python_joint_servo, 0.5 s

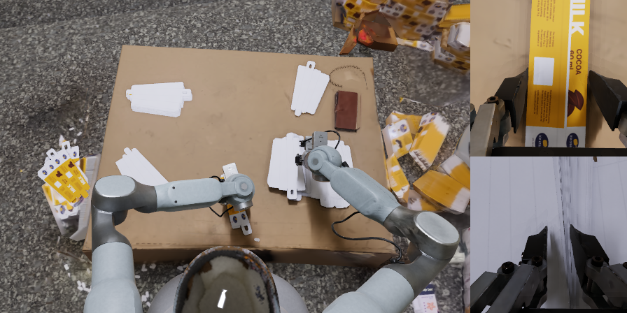R joints 2 41 -58 84 116 -32 40, 566 -252 62, 36 5 -93, 0 -100 -6, 20. L joints -3 -73 71 -85 -145 -8 -71, 419 -2 15, 15 5 -99, 32 -95 0, 54. Camera 70 0 1389, 35 0 -94, 3 -100 1
right.servo_j([0.035, 0.721, -1.015, 1.460, 2.017, -0.550, 0.702])
right.gripper.move(0.020)
left.servo_j([-0.057, -1.274, 1.242, -1.488, -2.527, -0.146, -1.232])
left.gripper.move(0.054)

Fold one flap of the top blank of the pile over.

right.servo_j([0.035, 0.721, -1.015, 1.456, 2.017, -0.550, 0.699])
left.servo_j([-0.060, -1.274, 1.248, -1.488, -2.531, -0.148, -1.229])
left.gripper.move(0.068)
